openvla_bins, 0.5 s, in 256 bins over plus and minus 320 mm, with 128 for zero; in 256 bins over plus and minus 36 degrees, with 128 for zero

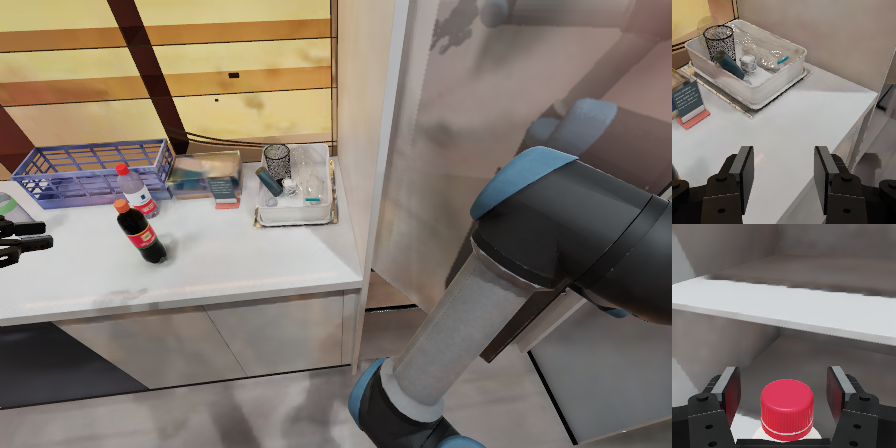R 380 -157 865, -48 -52 71, 87 -37 32, 50. L -489 19 532, 61 -11 79, 71 53 -47, 35. Camera 1094, 0 -66 -75

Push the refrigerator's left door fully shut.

124 126 118 125 123 104 151 128 128 128 128 128 128 106
